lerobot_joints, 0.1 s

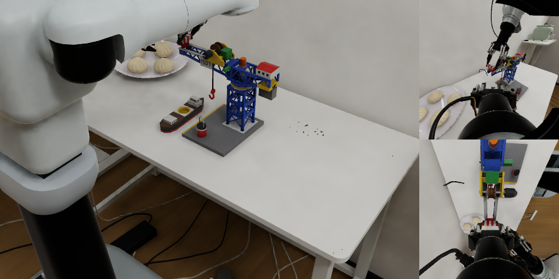R joints 30 79 -75 51 -129 26 57, 614 101 247, 0 49 -87, -100 -1 0, 60. L joints -3 -18 63 -110 -73 4 -2, 534 171 228, 66 -56 -50, -65 -76 0, 42. Camera -436 -816 919, 62 49 -61, 62 -79 0
{"right_j1.pos": 30.2, "right_j2.pos": 79.4, "right_j3.pos": -74.7, "right_j4.pos": 50.5, "right_j5.pos": -129.3, "right_j6.pos": 26.5, "right_j7.pos": 57.0, "right_grip.pos": 66, "left_j1.pos": -2.7, "left_j2.pos": -17.9, "left_j3.pos": 63.0, "left_j4.pos": -109.7, "left_j5.pos": -72.8, "left_j6.pos": 4.1, "left_j7.pos": -1.5, "left_grip.pos": 47}

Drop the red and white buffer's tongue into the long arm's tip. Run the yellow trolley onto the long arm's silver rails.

{"right_j1.pos": 29.2, "right_j2.pos": 79.6, "right_j3.pos": -75.0, "right_j4.pos": 50.2, "right_j5.pos": -129.5, "right_j6.pos": 25.9, "right_j7.pos": 56.5, "right_grip.pos": 21, "left_j1.pos": -2.7, "left_j2.pos": -17.9, "left_j3.pos": 63.0, "left_j4.pos": -109.7, "left_j5.pos": -72.8, "left_j6.pos": 4.1, "left_j7.pos": -1.5, "left_grip.pos": 47}
